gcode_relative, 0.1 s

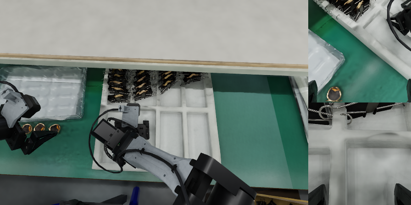R 316 103 45, 67 -7 -74, 0 -100 9, 72. L 256 345 212, 44 -46 -77, -71 -70 1, 98. Camera 112 23 708, 40 2 -92, 5 -100 0

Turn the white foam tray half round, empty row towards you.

T1 G91 G1 X-9.0 Y-7.1 Z16.8 A-0.1 B2.4 C-0.1 S94.9
T2 G91 G1 X0.0 Y0.0 Z0.0 A0.0 B0.0 C0.0 S98.1
